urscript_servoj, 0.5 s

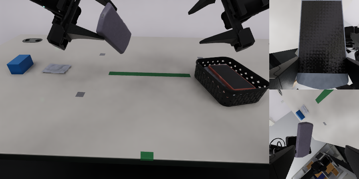R joints 4 105 62 -34 -61 53, 327 -140 190, 4 89 -46, -60 -35 -72, 79. L joints -18 91 53 -18 61 -68, 282 82 207, -2 -90 -43, 56 -37 74, 69. Camera -100 10 302, 81 1 -59, 2 -100 1
servoj([0.0749, 1.8371, 1.0859, -0.5849, -1.0681, 0.9255]) # right
rq_move(3) # right
servoj([-0.3112, 1.5958, 0.9260, -0.3122, 1.0675, -1.1889]) # left
rq_move(33) # left

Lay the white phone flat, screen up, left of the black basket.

servoj([0.0595, 1.9965, 1.4198, -1.0976, -0.7904, 0.4392]) # right
rq_move(0) # right
servoj([-0.1947, 1.5034, 0.8889, -0.6293, 0.8047, -0.7053]) # left
rq_move(69) # left
